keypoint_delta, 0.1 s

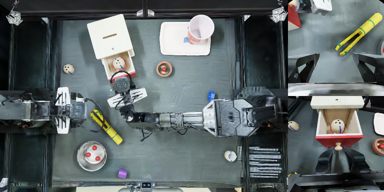R -95 803 120, -22 64 73, 96 0 29, 28. L -238 717 2, 41 91 1, 2 0 -100, 63. Camera 849, -1 100 8, 100 1 0

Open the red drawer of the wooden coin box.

R500499501474500491524501507 L500500500500500500500500500
